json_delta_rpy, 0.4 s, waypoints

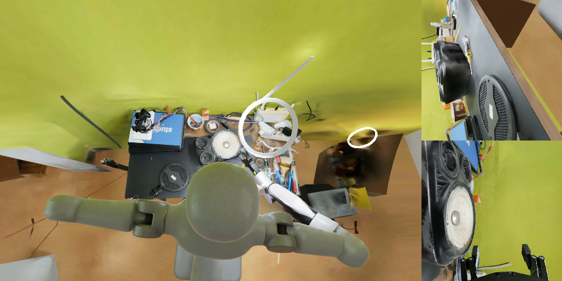R 360 -118 219, 76 63 -15, 14 5 99, 69. L 162 309 55, 70 -55 -46, -37 28 -89, 69. Camera -5 25 1317, 36 2 -93, 10 -99 1

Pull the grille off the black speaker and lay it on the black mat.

{"right": {"position": {"x": 0.0, "y": 0.7, "z": 0.7}, "rotation": {"roll": -0.3, "pitch": 0.3, "yaw": 0.2}, "grip": 1.00}, "left": {"position": {"x": -20.4, "y": 16.8, "z": 49.3}, "rotation": {"roll": 0.4, "pitch": 0.4, "yaw": -0.1}, "grip": 1.00}}
